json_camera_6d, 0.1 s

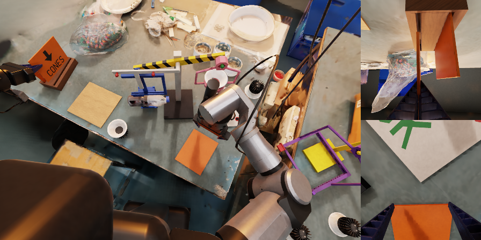R 123 50 762, 4 28 96, 85 50 -18, 91. L -592 -228 742, 23 -48 85, -96 -27 10, 4. Camera 762, 0 -35 -94
{"right": {"position": [0.123, 0.050, 0.762], "rotation": [0.532, -0.818, 0.217, 0.846, 0.503, -0.179], "gripper": 0.091}, "left": {"position": [-0.592, -0.228, 0.742], "rotation": [-0.181, 0.837, 0.517, -0.957, -0.270, 0.103], "gripper": 0.004}}

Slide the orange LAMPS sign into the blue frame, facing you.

{"right": {"position": [0.122, 0.052, 0.764], "rotation": [0.539, -0.810, 0.232, 0.841, 0.505, -0.193], "gripper": 0.092}, "left": {"position": [-0.593, -0.227, 0.743], "rotation": [-0.181, 0.837, 0.516, -0.958, -0.270, 0.102], "gripper": 0.000}}
